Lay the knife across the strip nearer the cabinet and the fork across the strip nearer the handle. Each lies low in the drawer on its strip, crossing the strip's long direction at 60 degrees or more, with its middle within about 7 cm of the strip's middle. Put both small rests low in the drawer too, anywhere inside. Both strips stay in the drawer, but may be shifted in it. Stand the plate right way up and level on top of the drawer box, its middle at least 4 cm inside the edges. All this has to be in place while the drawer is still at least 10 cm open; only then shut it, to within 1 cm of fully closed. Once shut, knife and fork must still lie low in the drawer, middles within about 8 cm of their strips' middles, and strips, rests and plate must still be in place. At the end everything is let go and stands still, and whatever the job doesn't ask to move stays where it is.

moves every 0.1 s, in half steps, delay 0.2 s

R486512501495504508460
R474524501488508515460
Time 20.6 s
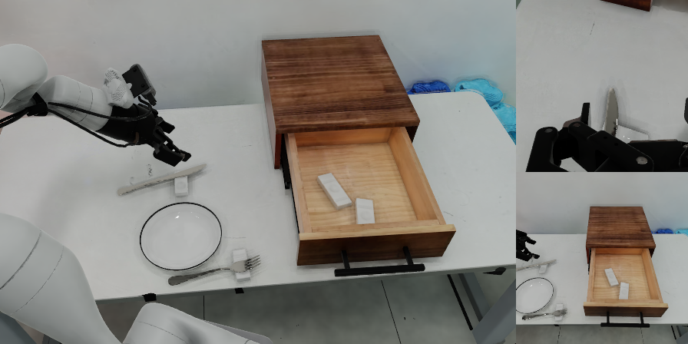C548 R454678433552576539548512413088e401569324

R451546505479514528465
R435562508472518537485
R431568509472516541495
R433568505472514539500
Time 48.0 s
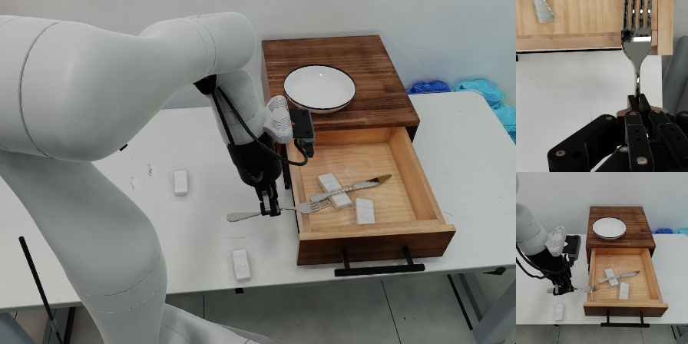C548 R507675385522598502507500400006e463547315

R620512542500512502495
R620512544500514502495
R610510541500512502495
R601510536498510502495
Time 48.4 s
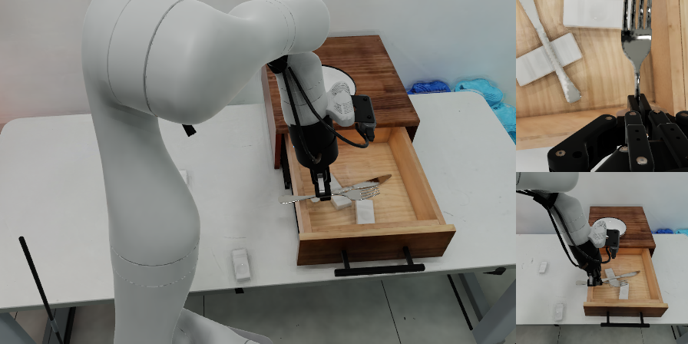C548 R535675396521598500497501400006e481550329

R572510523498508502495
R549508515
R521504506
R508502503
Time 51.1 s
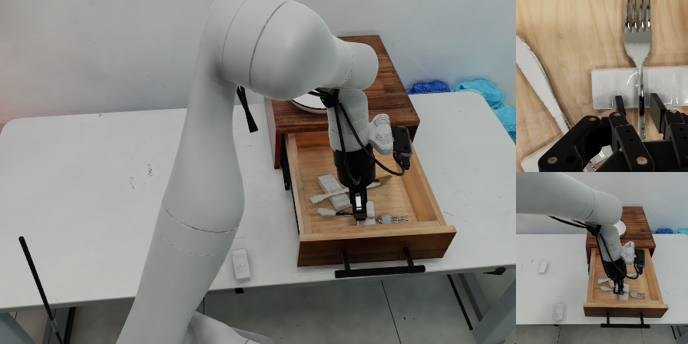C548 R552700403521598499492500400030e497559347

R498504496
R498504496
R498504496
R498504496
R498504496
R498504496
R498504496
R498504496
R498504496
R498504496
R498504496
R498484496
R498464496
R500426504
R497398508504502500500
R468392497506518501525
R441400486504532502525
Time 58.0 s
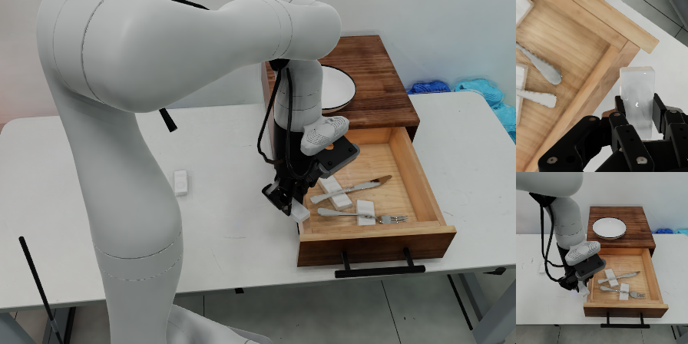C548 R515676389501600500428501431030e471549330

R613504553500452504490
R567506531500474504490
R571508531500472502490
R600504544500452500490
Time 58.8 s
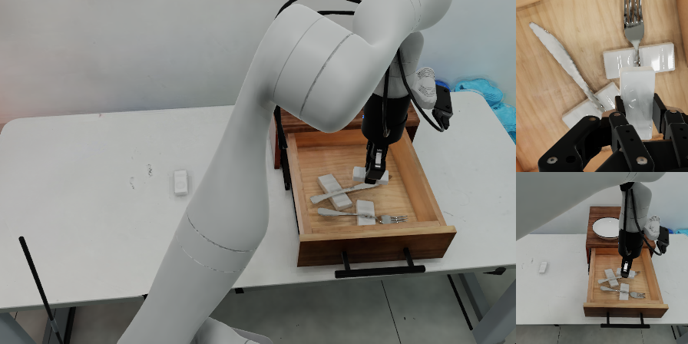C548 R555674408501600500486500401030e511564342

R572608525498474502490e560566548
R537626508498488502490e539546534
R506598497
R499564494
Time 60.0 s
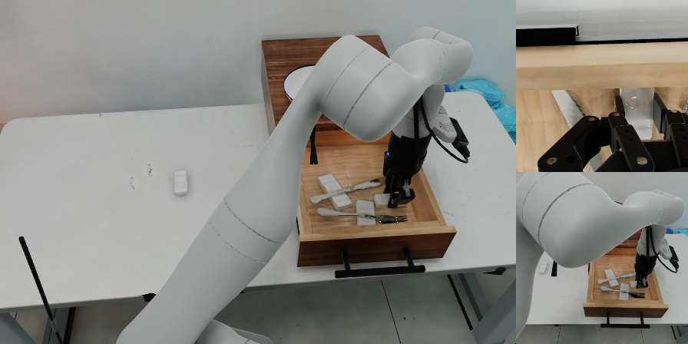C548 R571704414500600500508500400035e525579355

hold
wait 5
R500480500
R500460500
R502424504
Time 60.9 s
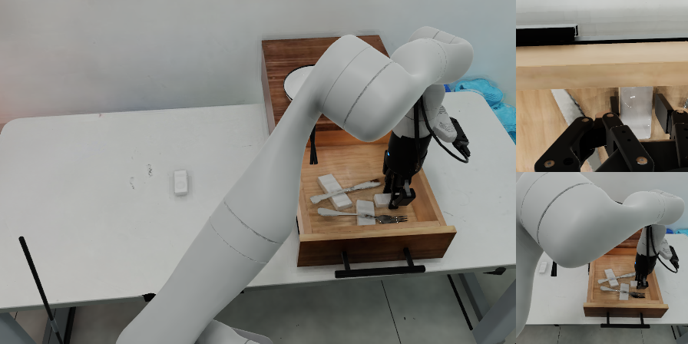C548 R571702414499600500508500400040e524578354

R500398504
R473390511500510498515e448462501
R444396515500520498515e431454505
R408430519500528498509
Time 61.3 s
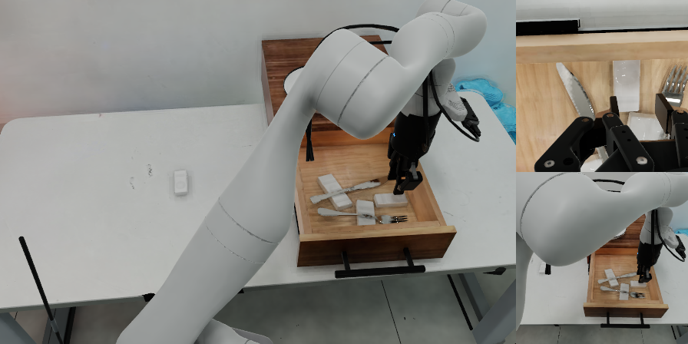C548 R570687414499600500506500400043e520575353

R391464521500534498500
R425488511500520498500
R424492513500520498500
R445496507500518500500
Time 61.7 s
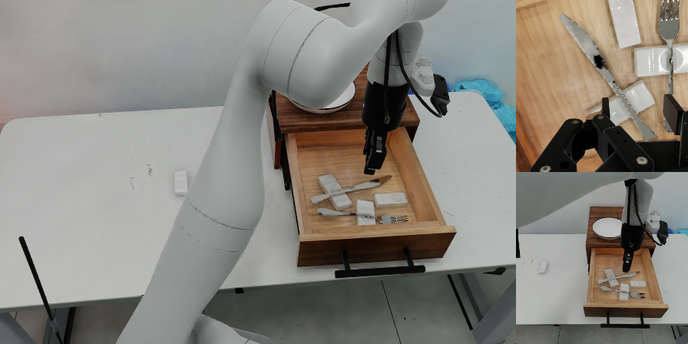C548 R551675418500600500485500401054e504566354

R422496512498520498500
R400500516498534498500
R422498512498520498500
R425498511500522498500
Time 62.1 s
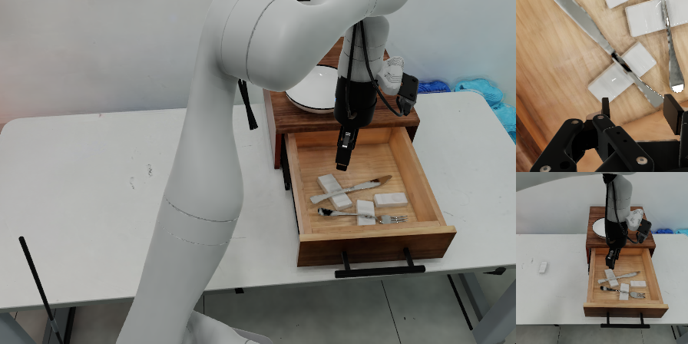C548 R537675420499600500467500406054e494562355

R396506516500536500500
R371510519498538500500
R375516520498538498500
R380520518498538498500
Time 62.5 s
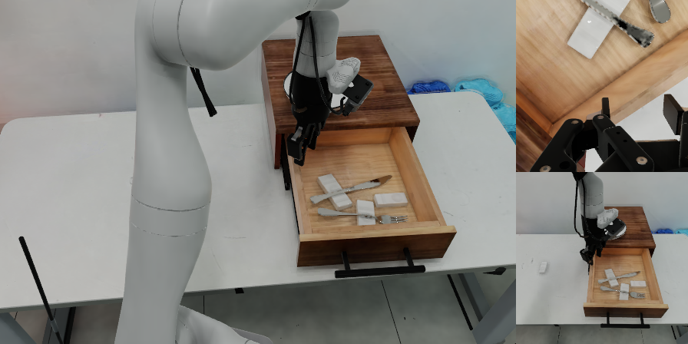C548 R514676424499600500442499419054e475559358

R429512509498520498500
R429518509498520498500
R398528516500536498500
R378538518498538498500
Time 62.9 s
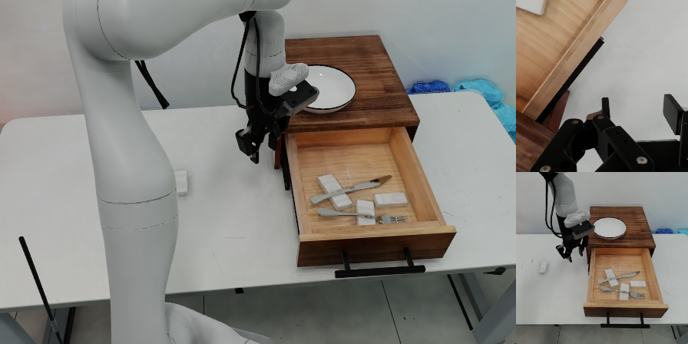C548 R497679427499600500427499432054e458560362

R382542516498538498500e400528512
R384546517498538498500e404534511
R378550516500540498500
R384550515498538498500e401546510
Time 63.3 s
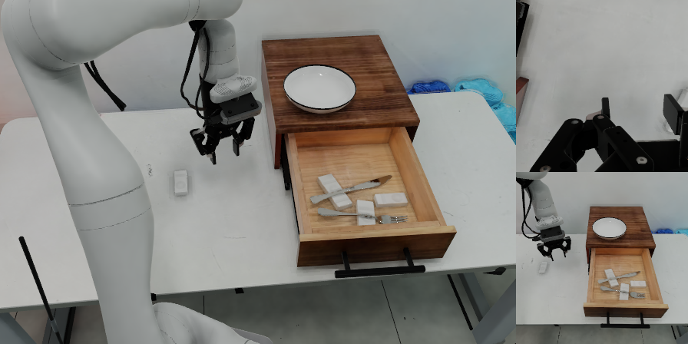C548 R474686431499600500410499457054e439565365

R396546512498534498500
R427534509498522498500
R453524503498512498500
R480510502
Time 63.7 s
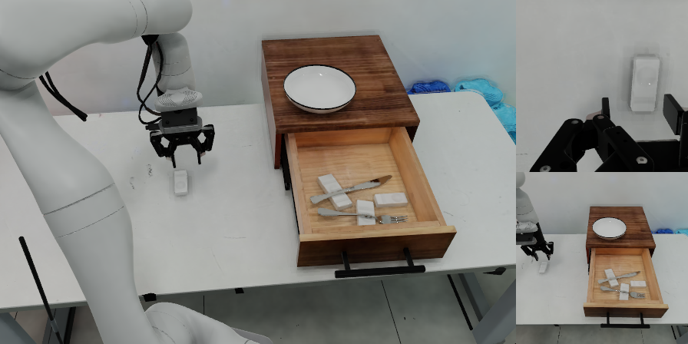C548 R451696434500600500401500484054e422573366

R492506499
hold
hold
R498516500
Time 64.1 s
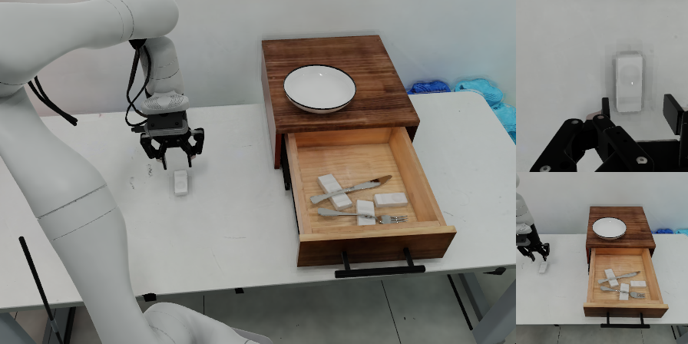C548 R448697434500600500401500487054e418575367

R498532500
R498548498
R496556496
R496552496
R498546496
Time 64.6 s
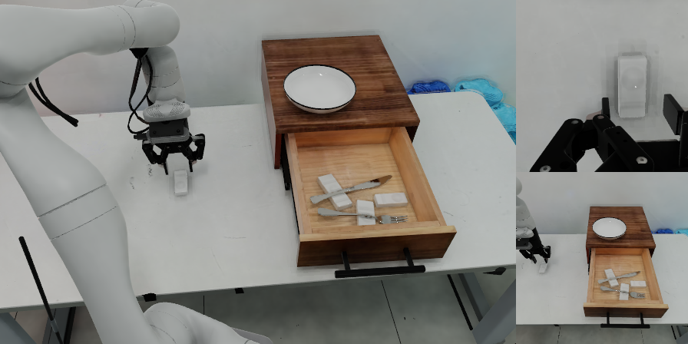C548 R448705435500600501401500487054e418577369

R498538496
R498532496
R498518498500500500460
R498508498500500500460
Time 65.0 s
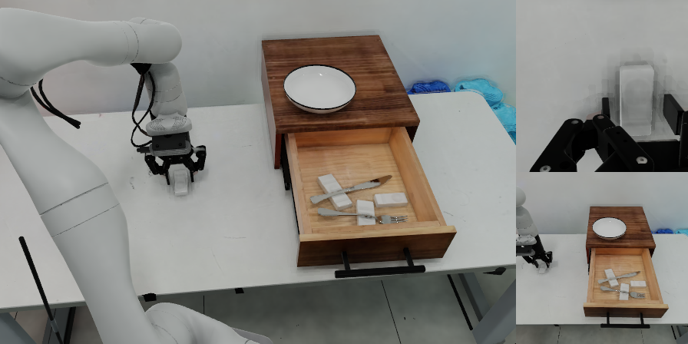C548 R448712435500600500401500487054e417580371

R498504496498500500460
R498502498498500500471
R498502498500498500471
R500502498500500500471
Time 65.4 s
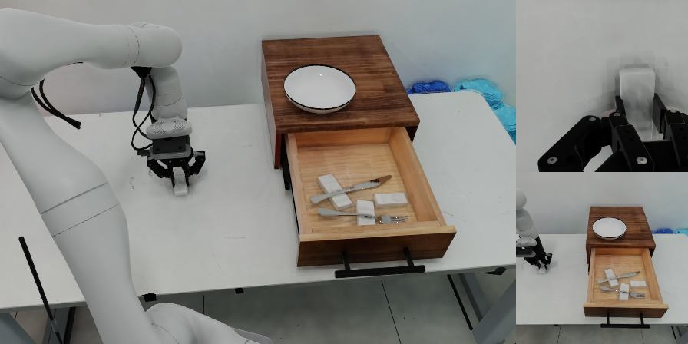C548 R448713435500600500401500487030e417580372

hold
hold
hold
hold
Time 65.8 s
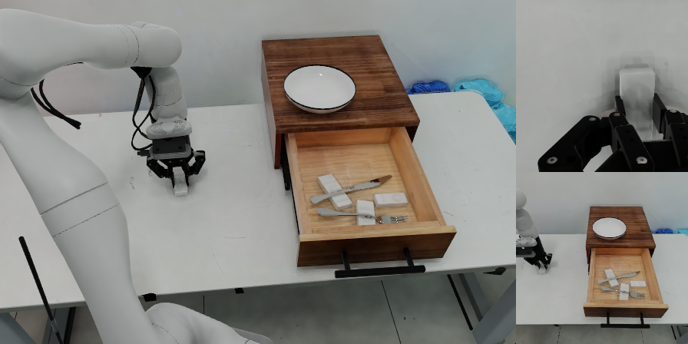C548 R448713435500600500401500487030e417580372

R500480500
R500460500
R503426506
R505402507
R525396509
R544402506
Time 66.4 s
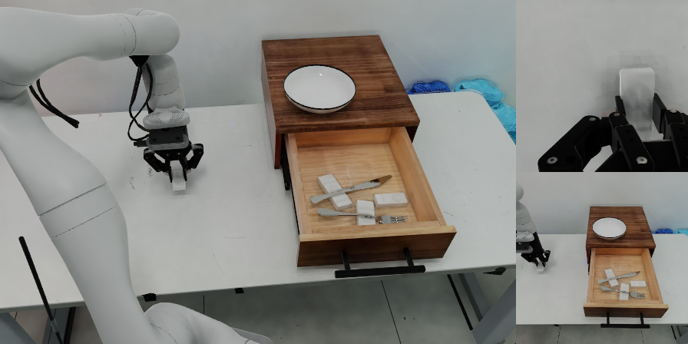C548 R448704433500600498401500487030e418578369

R578418502
R604434500
R621446498
R621454498502504502490
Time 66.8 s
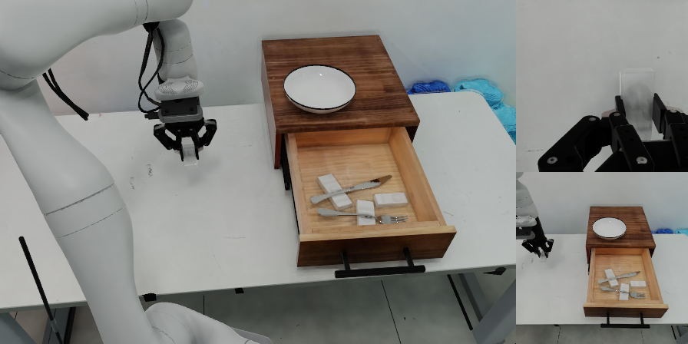C548 R460687433501600499401501486030e426571366

R625460498502506502490
R627464501
R628472505
R628478507
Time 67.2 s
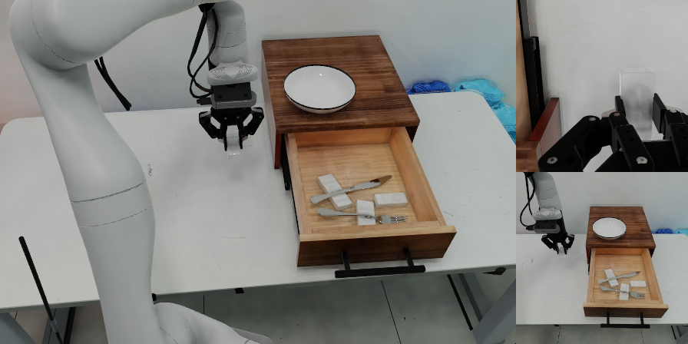C548 R485678432501600499401501487030e444566368

R630486509502504502490e615504515
R630490509e617512516
R631496513500504502490
R631502515
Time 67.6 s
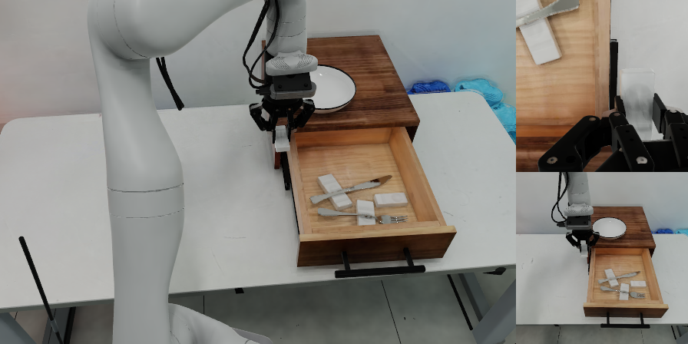C548 R515673434500600500401500488030e467567372

R631512517502504500490
R631518515
R602550510
R574582507500504502490
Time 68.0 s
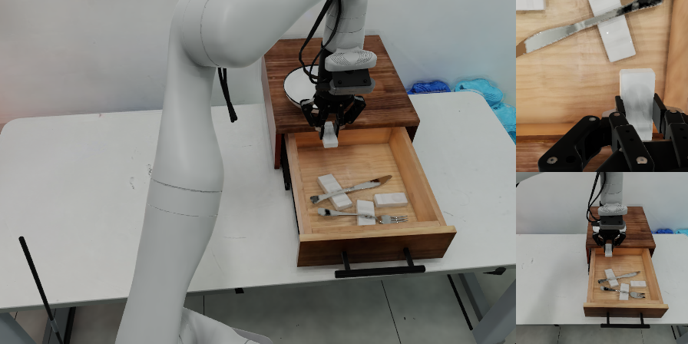C548 R538674437500600500401500490030e486573377

R534598503
R514602499
R498580498
R498558498
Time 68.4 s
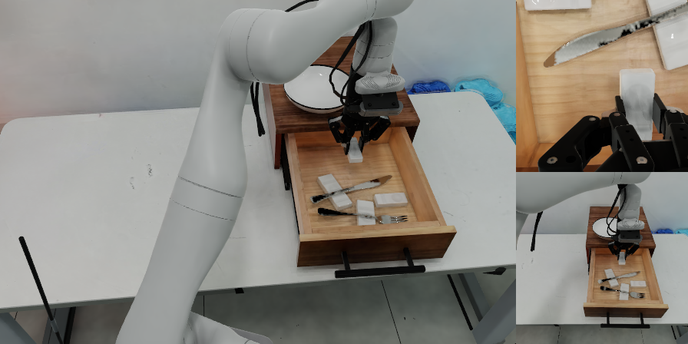C548 R551693438500600500400500491030e497582382

R500540502
R500534500
R500518502
R500504502
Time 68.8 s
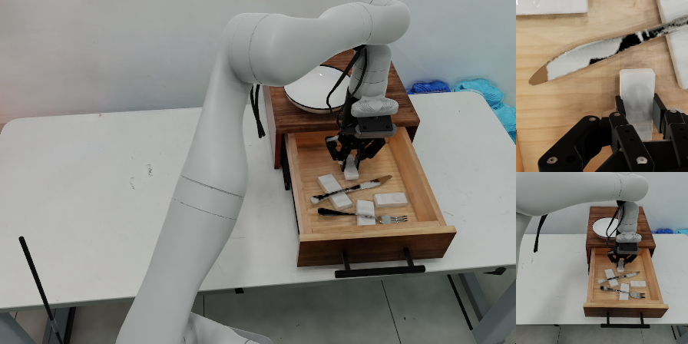C548 R550702438500600500400500491030e498584384

R500498502500500500514
R500498502500500500511
R502498502502500500509e507494493
R502496502e507494491
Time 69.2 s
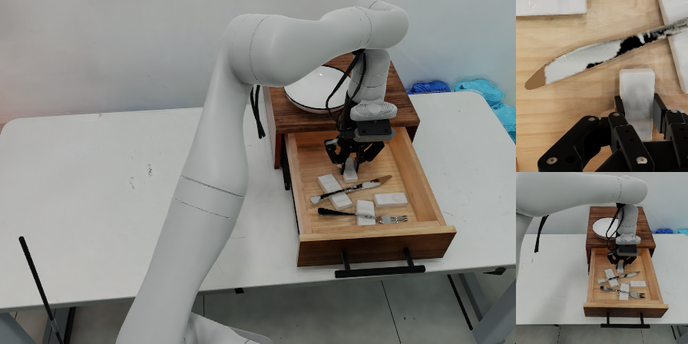C548 R550704437500600499400499491039e498585384

R502496500
hold
hold
hold
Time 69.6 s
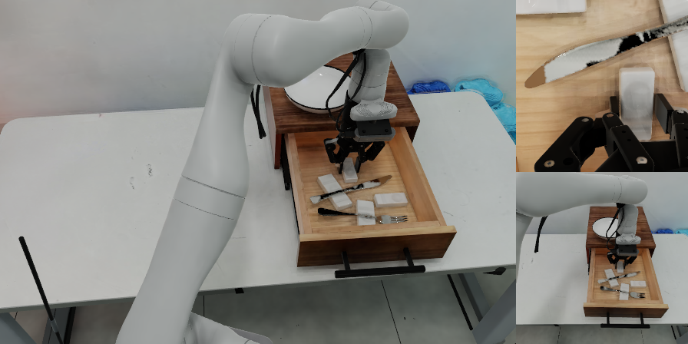C548 R550703438499600500400499491040e498585383

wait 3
R500480502
R500460500
R500424502
R502400500
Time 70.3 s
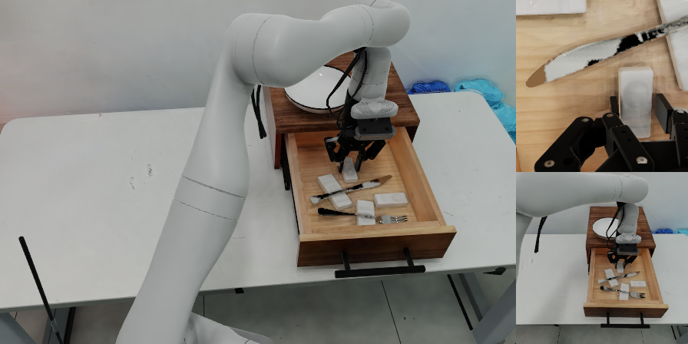C548 R550700438499600500400499491040e498583382

R504390482500500496490
R502392458501500494490
R497430431501500492494
R496472441503500494500
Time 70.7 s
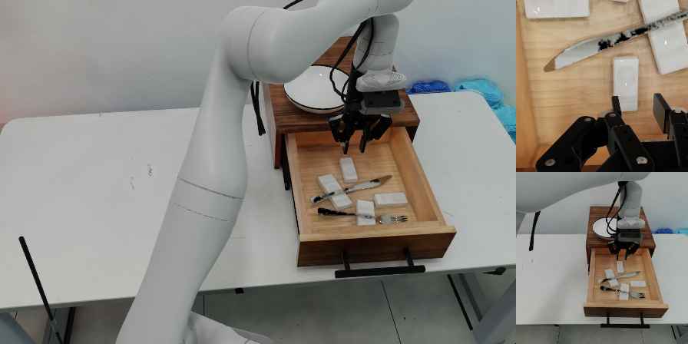C548 R550682435500600499400500491034e496578378

R491490425501500494500
R496492441
R493492427501502494500
R495498445
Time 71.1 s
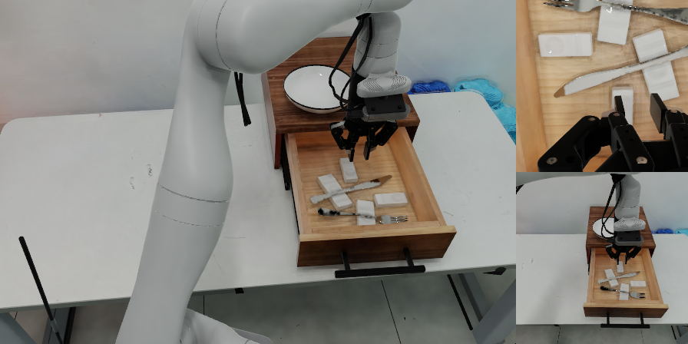C548 R550676421505600500401505491031e489567367

R492498419501500494500
R493500393501500490500
R489498368501502490500
R489496372503500488500e446452396
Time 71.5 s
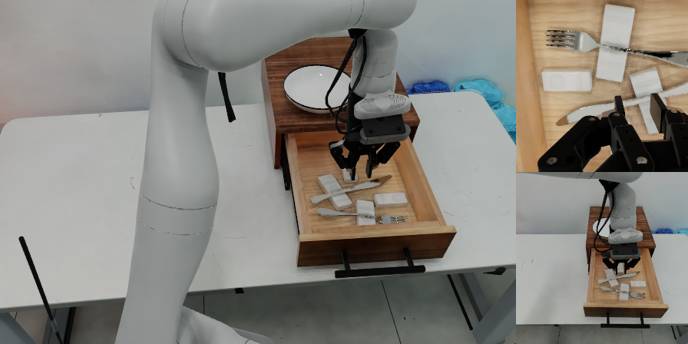C548 R549677402510599500401510491031e480558354

R491498372501500488500e450460397
R488498374501500490500
R488500376503500490500
R492506381503502490500
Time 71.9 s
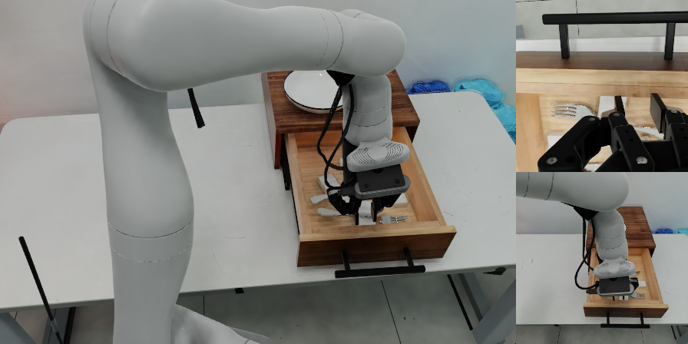C548 R547678379517599501402517491031e471551337

R493510385503502490500
R502538420501500492500
R509564453501500494500
R513580487
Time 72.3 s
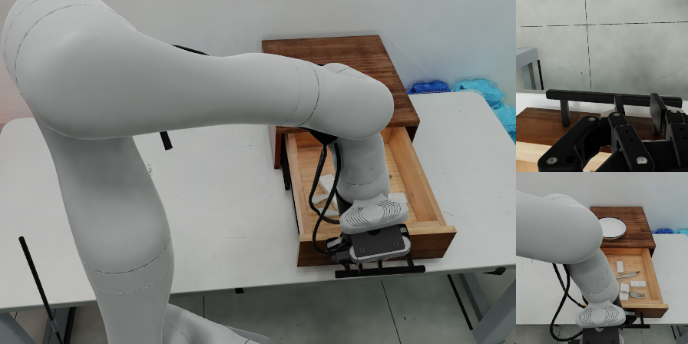C548 R547680356524597502403524491031e464547322

R514584505
R511568509
R504550504
R502526502
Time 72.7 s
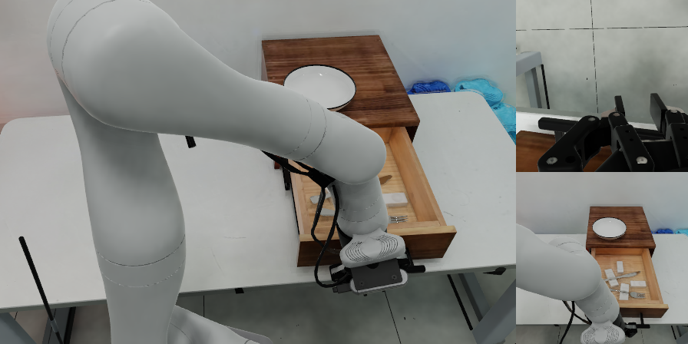C548 R550695354527596503404527491031e470548326

R498510500
hold
hold
hold
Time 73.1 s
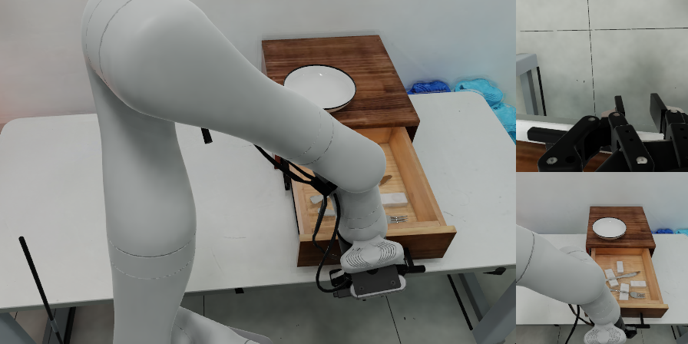C548 R551699354526597502404526491031e474549330

R499502512
R497502526
R498500536
R498500538
R497500550
R495498566
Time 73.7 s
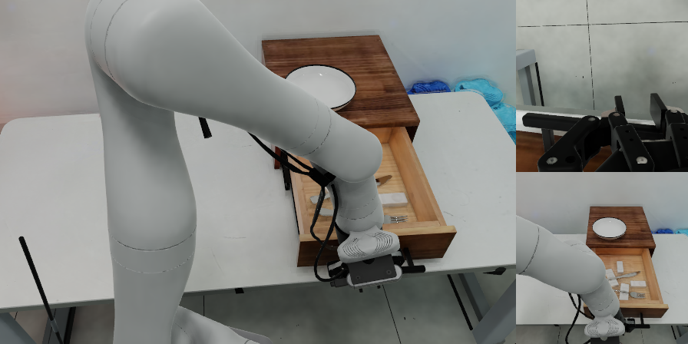C548 R550700360526597502404526492031e474550334

R494498582
R495500592
R496500600
R494500600
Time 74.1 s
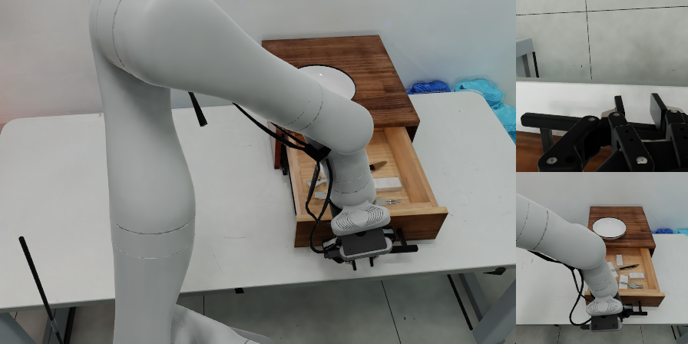C548 R548700376525597502404525492031e472553345

R494500598
R494500600
R494500600
R494500602
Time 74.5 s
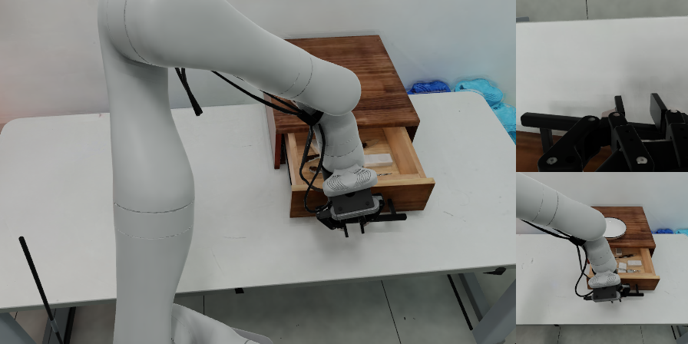C548 R547700395525597501404525492031e470558358

R494500600
R494500602
R495502592
R496502582
